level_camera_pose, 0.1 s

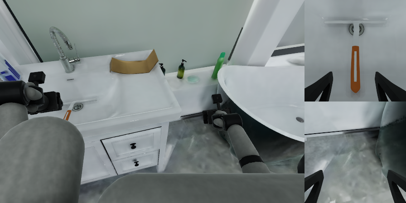R 331 637 515, 11 69 72, 98 -17 2, 89. L -400 446 411, -15 79 60, 97 1 23, 59. Base. Camera 490, 0 72 69, 100 0 0
R583659379511569572598483502089 L400611353485579560597501523059 B500500500

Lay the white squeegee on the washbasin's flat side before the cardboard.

L400613353486579559597500524060
